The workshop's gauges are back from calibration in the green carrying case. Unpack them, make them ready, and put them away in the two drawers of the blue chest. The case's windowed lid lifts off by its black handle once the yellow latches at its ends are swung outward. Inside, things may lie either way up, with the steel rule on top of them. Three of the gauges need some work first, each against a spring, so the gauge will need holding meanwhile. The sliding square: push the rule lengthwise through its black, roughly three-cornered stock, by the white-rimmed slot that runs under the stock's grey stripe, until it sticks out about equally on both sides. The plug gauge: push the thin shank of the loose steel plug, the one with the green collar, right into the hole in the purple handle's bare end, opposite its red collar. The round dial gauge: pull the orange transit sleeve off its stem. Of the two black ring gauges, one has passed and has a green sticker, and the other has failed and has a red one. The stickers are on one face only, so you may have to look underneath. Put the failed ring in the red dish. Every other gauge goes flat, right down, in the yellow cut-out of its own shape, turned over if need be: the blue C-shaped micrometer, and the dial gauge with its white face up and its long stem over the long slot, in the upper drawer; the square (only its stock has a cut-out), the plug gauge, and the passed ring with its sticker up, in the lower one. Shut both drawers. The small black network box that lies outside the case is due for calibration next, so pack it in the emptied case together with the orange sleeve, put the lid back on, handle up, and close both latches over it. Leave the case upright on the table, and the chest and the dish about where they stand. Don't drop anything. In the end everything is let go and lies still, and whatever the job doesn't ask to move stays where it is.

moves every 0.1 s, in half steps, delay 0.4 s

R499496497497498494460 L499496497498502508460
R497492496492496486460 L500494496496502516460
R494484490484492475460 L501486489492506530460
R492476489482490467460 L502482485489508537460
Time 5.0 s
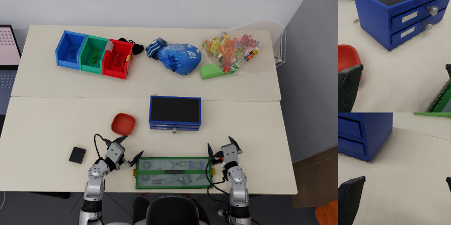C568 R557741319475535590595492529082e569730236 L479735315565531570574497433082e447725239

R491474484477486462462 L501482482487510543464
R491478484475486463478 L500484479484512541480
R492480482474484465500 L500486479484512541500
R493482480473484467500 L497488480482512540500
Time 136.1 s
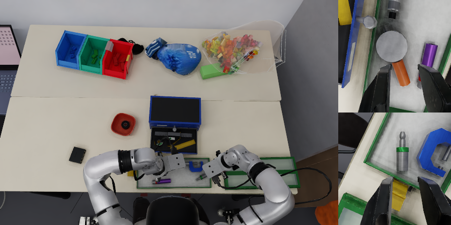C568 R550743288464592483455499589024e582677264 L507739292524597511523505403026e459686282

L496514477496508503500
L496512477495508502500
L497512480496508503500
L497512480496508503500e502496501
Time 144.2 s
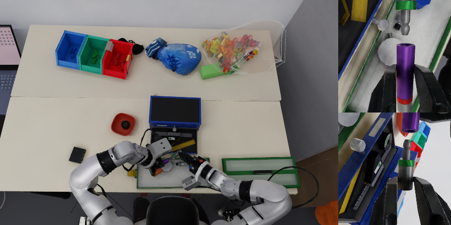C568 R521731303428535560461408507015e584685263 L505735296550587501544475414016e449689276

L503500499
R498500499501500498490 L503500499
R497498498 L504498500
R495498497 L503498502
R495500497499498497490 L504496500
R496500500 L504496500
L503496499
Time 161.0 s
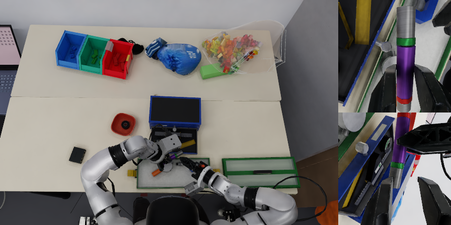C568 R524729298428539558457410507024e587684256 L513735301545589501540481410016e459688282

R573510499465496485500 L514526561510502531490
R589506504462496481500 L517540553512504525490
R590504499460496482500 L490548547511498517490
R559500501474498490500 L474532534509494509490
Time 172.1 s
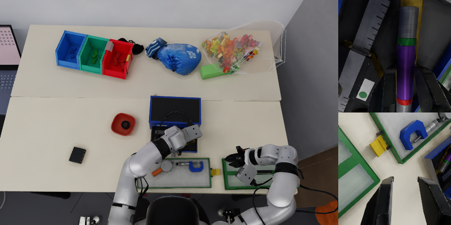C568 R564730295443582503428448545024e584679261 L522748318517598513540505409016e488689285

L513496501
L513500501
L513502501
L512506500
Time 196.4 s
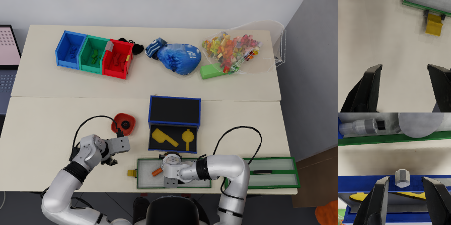C568 R515738304500589546400498505032e555681283 L462732301523597502526496404045e438676260

R500450496490500501540
R498436508483500502540
R500434525469500503534
R499434536459500505515
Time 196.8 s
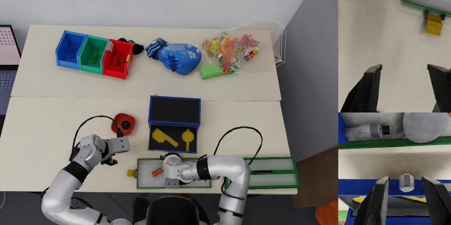C568 R516738303502589545400500504032e556681283 L462732301523597502526496404045e438676260

R499432543451500505506
R496428544451500505500
R493450528468500508500
R496470516486502508500
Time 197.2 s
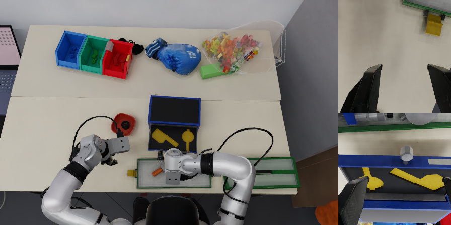C568 R517727306502595532400501504079e555675282 L462732301523597502526496404045e438676260

R500484504497502505500
R497490501
R495492502
R495492502
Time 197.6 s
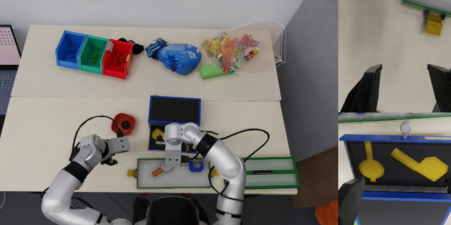C568 R517720312501599511400501504079e550674282 L462732301523597502526496404045e438676260

R495494502
R497496498
hold
hold
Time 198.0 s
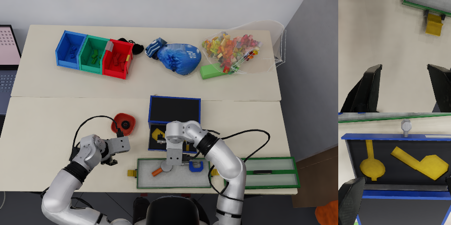C568 R517719312501599511400500505079e550674282 L462732301523597502526496404045e438676260

hold
hold
R508510493500498500483
R519520486498496499483
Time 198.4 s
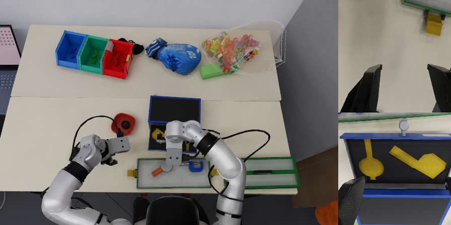C568 R516719312500599511400500505079e550673282 L462732301523597502526496404045e438676260

R537540475497496498489
R548554467495494497500
R541546472497496498500e538500489
R539546471497494498500e536500488
R545554468496494495500
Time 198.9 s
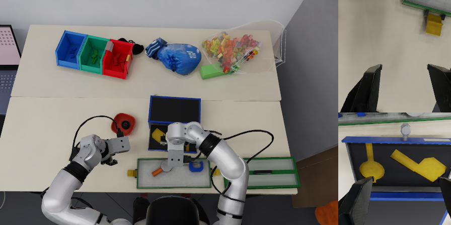C568 R518720310499600510400499503064e553673282 L462732301523597502526496404045e438676260

R541546472497494498500
R539546471497494498500
R536544472497494498500
R539546471495494497500
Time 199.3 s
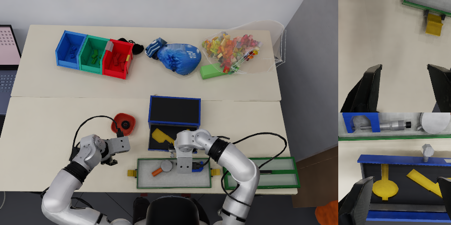C568 R525727305499600507400499500063e560674280 L462732301523597502526496404045e438676260

R524532481497496496500
R522528485497496498500
R522526485
R525526484
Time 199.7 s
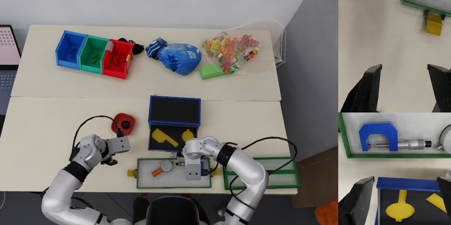C568 R532734300499600505400499497063e566676278 L462732301523597502526496404045e438676260

R519522486499496497500
R517522486
R516520488497498498500
R516520488
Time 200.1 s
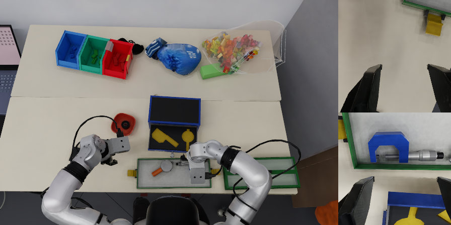C568 R535738298499600504400499496063e569678276 L462732301523597502526496404045e438676260

R516518488
R516518488497498498500
R509514491
R506510494
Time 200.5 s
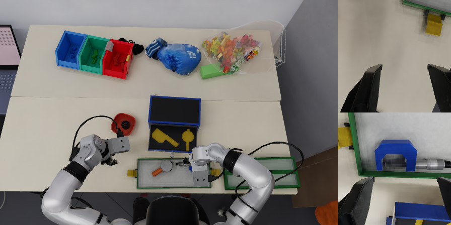C568 R537740297499600503400499495063e571679275 L462732301523597502526496404045e438676260

R506508494
R506508494
R506508494
R505506496
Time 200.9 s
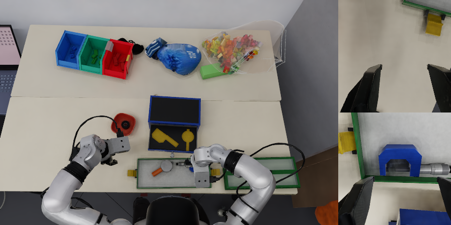C568 R538741296499600503400499494063e572679275 L462732301523597502526496404045e438676260

R503504499
hold
hold
hold
hold
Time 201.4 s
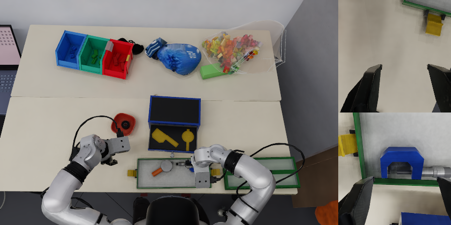C568 R539742295499600502400500494063e572680275 L462732301523597502526496404045e438676260

R500510500
R503522499
R502530501
R501528503
R500524504
R501520503
R499518502
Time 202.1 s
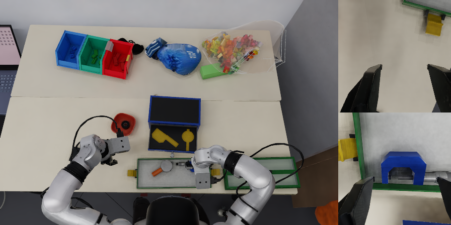C568 R540746294499600501400500493063e572681275 L462732301523597502526496404045e438676260

R499516502
R498516503
R498516503
R499510502
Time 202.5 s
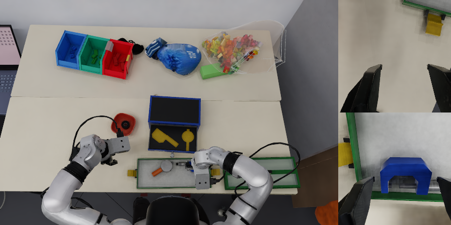C568 R540749294499600501400500493063e572683276 L462732301523597502526496404045e438676260

R499504502
hold
hold
R499500502502502501460
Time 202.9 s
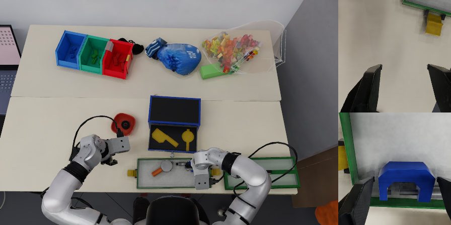C568 R540752295500600501400500493063e571685276 L462732301523597502526496404045e438676260

R499500502502502501460
R500500500500500500460
R500500500500500500460
R500500500500500500460
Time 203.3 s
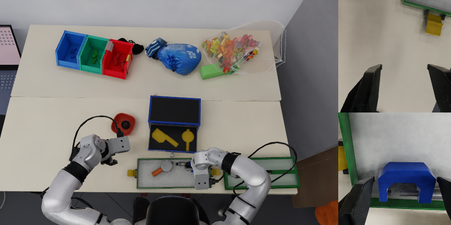C568 R540752295499600501400500494058e571685276 L462732301523597502526496404045e438676260

hold
hold
hold
hold
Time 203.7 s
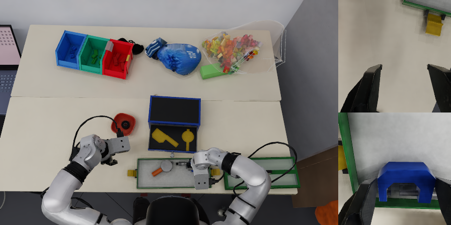C568 R540752295499600502400499494054e571685276 L462732301523597502526496404045e438676260

R500488500 L509496500500502491508
R500476500 L521492500501504482508
R497458501502500505490 L538484501501506469505
R491446500499500513490 L553476500503508458500
R487446499501500528490 L560472499504508452500
R482452499501500539490 L562470500505510450500
R478456499502500547490 L564468501507510449500
R475458500501498548490 L563466503507508449500
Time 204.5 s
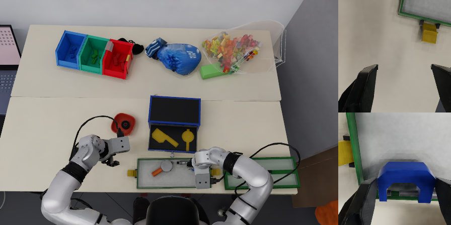C568 R540748295499600503400499495054e573683275 L465731301534594502523494403053e438676259

R476460503502498547490 L563466503507508449500
R477460505502500547490 L563464503509508450500
R474462506503500548490 L563464503510508449500
R471464507502500549490 L563464503510506449500
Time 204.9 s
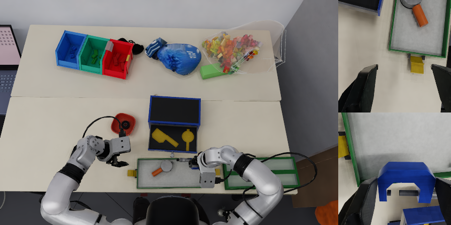C568 R539741295477597503403478497054e578680270 L475727300558581500516489402053e437678259

R468464508503500548490 L562464504510504449500
R468462508503502548490 L560462503510504449500
R468462508503502548490 L560460503512504449500
R470462509502502549490 L558458502512504449500
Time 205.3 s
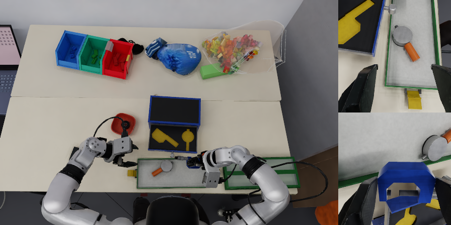C568 R535736295452588504412452497054e581680266 L485723300578562500509489401053e436680259

R469460510502500549490 L558458502512502449500
R469460510503500548490 L556458501511502447500
R468460508503500548490 L554460502511500447500
R469460506501500548490e502532501 L551460503512500449500
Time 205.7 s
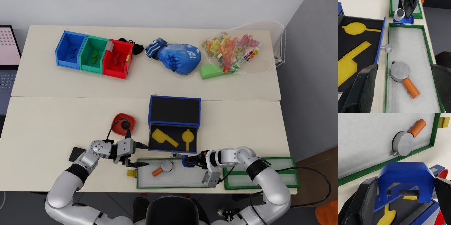C568 R530732296430571504429430498054e583683264 L495719300592538500503492400053e437685261

R478468506502500533490e499526502 L532468504509498466500
R476464510504500534490 L515476506505498482500
R475458509504500539490 L503484504502498492500
R481470505501500530490 L503490504e497508496
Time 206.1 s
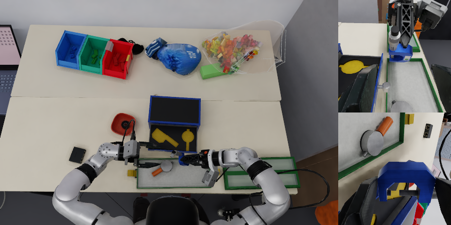C568 R525728296413550505450413498054e583686264 L505715299599510499499496400053e439691265

R483472506501500530490 L502490501
R483472506501500530490 L502492501
R483472506501500530490 L501494498
R489476508502500522490
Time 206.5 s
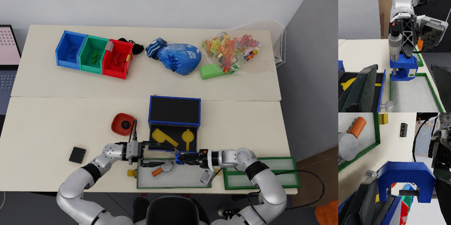C568 R521725297405532504468405499054e583691264 L508713300600501500500499400053e440694266

R489476508503502520490
R488478505502502522490
R486476504502500526490
R485474503502500526490
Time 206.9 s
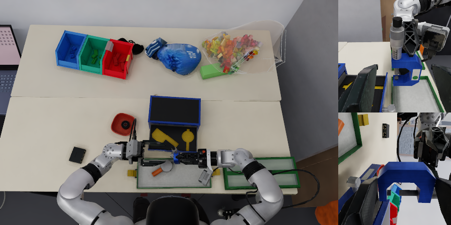C568 R518722297402517504482402499054e582694265 L508711300600499501501499400053e440695266

R490478506503500520490
R495482504502500513490
R496486503501500507490
R499488502
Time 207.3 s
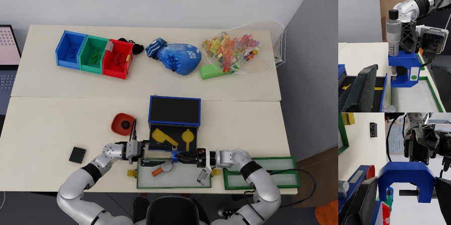C568 R516720298400506504493400499054e581696266 L508711300600499501501500400053e440695266

R497488501
R497488501
R497490501
R499492502
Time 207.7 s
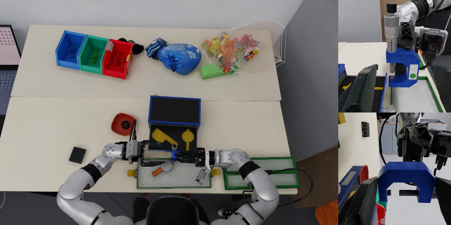C568 R515719298400502505498400498054e581697266 L508711300600499501501499400053e440695266

R500496500
hold
hold
hold
hold
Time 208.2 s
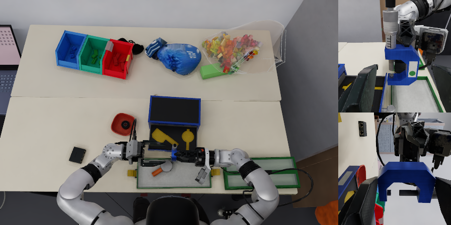C568 R515718299400500505500400498054e581697266 L508711300600499501501499400053e440695266

L512502502501502503500
L521502503
L520500502
L517500502
L519500499
L521500500500502500500
L521500500
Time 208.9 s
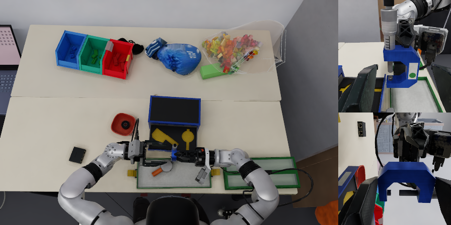C568 R515718299400499505500400498054e581697266 L510711300600500499499500400053e441695267

L516500500
L513502501
L514502499
L512500500
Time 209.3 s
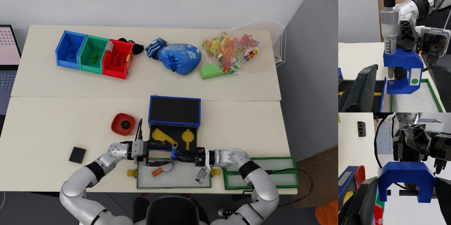C568 R515718299400499505501400498054e581697266 L512711300600500499499500400053e441695268

L507500499
L504500500500502500460
L504500500500502500460
L504498500500502500461
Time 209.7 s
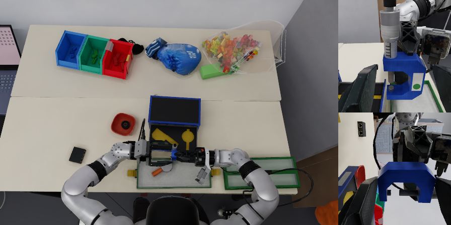C568 R515718299400499505501400498054e581697266 L515712300600500499499500400053e442696269

L504498500500500500461
L503500499500500500461
hold
hold
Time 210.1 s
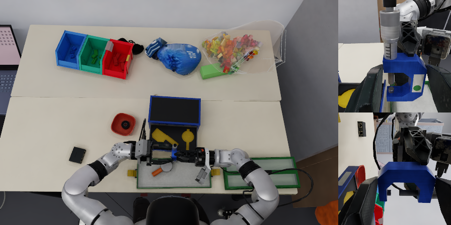C568 R515718299400499505501400498054e581697266 L515712300600500499499500400041e442696269

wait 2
R498500499500500500514
R498500499500500500511
R503500499500500500509
R506500501 L497498501
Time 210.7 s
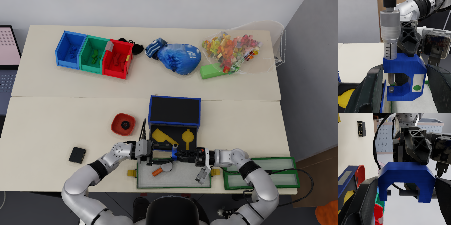C568 R515718299400499505501400498054e581697266 L515712300600500499499500400041e443696269

R531502501500500496500 L488500505504500505490
R556504501500502491500 L477502508508500511490
R572510501500502475500 L478510515512500525490
R571510500497502464500 L485516519515500536490
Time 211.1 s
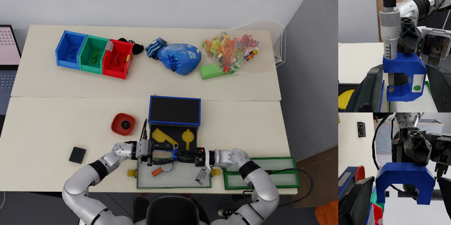C568 R515718298400499505501400498063e581697266 L515712300600500498498499400041e443696269

R569514499494500458500 L491522520516500541490
R571520500491502454500 L490526522515500543490
R572522499492502452500 L489528524515500543490
R574522498492504452500 L488526525515500543490
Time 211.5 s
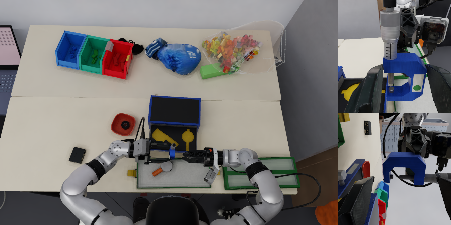C568 R525717298400509505491400498063e583693264 L513712302599511497497506400041e442692269

R574524498492504452500 L488528525514502544490
R576522499492504452500 L488526525514502544490
R578522500492504452500 L487526523513504543490
R581522499490506451500 L486526524513504543490
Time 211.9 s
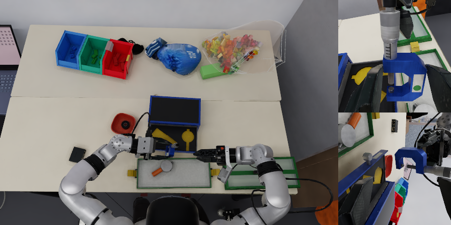C568 R535718298405531504469405500063e584687262 L512715304594533497492514401041e443688271

R582524497491506450500 L486524524513506543490
R582522497493508450500 L485524526513506543490
R584522496493508450500 L483522527513506543490
R584520496493508450500 L483522527513506543490
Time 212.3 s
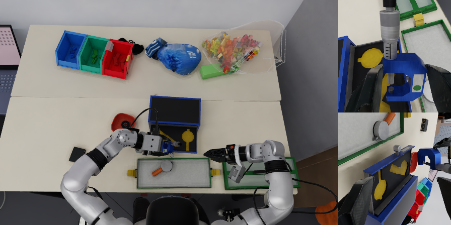C568 R546720298416554504446416503063e584682262 L511718307583556498484520403041e446683273

R563520494492506466500 L482520529513508543490e532492520
R541520493491506479500 L482520529511508543490e536494522
R522516494494506490500 L483516531513508543490
R513508498498504495500 L483512531513508543490
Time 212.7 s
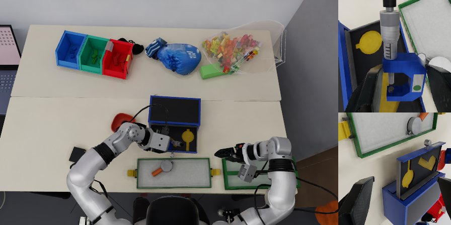C568 R558721299433574504426433505063e583678263 L510722310567574498472523407041e451680277

R507504499 L481516531510510544490
R509506500e495484502 L479516530508508543490
R509506500e495482502 L480516532508508543490
R506506497 L478514531508510543490
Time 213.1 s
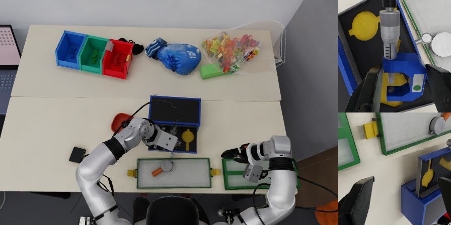C568 R563722298442581503419442508063e582676263 L509725314546589499459520411041e458678281

R506508494 L478516531507510541490
L476514530507508541490
R498494503 L480508523506504526490
R498496503 L483508518506498515490
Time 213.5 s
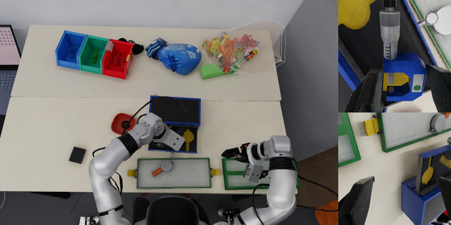C568 R564723298443582504418443508063e582674263 L508729317522597499447512416041e467677284

L485508515503496506490
Re494486503 L489512512504496505490
Re492484502 L490516510503496504490
L490516510503496504490
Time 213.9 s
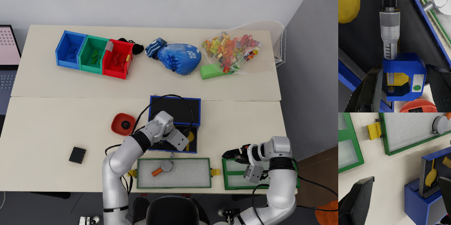C568 R565723297443582503419443509063e582674263 L507732319504600501439503420041e475678285

R500508496 L490516510503496504490
L491508511504496505490
R498496503 L490504510504496505490
R499496502 L491500509
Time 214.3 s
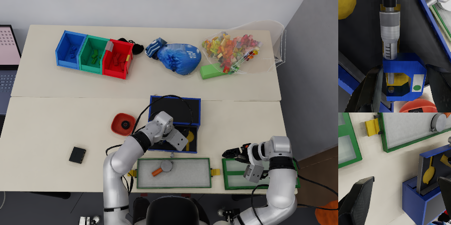C568 R565722298443582504419443508063e581672263 L506734320503600501440502420041e476679286

L491498509
L491498509
L491498509
L493498508
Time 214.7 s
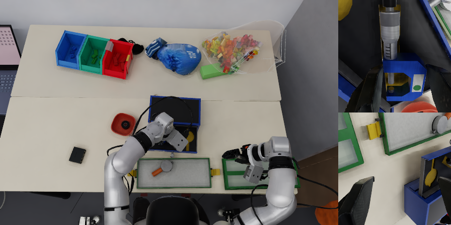C568 R564723298442582503419442509063e581672263 L506736320502600501439502420041e476680286

L494498506
L498498503
hold
hold
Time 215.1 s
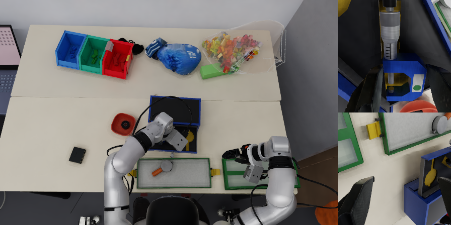C568 R565723298443582503419443509063e581672263 L506736320501600501440502420041e476680286

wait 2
L500500500
L497502501
L497504501499502497490
L495504502
L495506502
L496506500
L498506499
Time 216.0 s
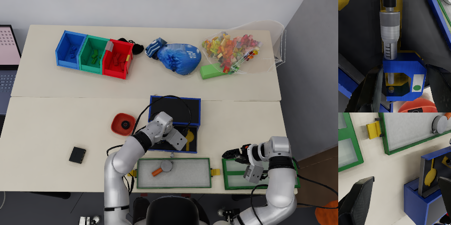C568 R565723298443582503419442509063e581672263 L505736321500600502441502419041e476680286

L498506499
L498510499
L498512499
L499512497
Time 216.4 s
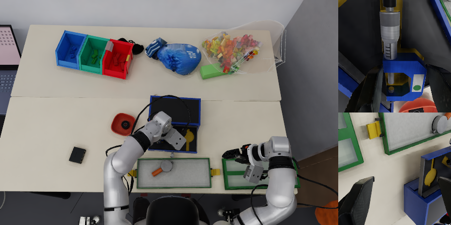C568 R565723298443582503419442509063e581672263 L504736322501600502440503420041e476680286

L501512498
L501510498
L501508498
L500508496e504496500
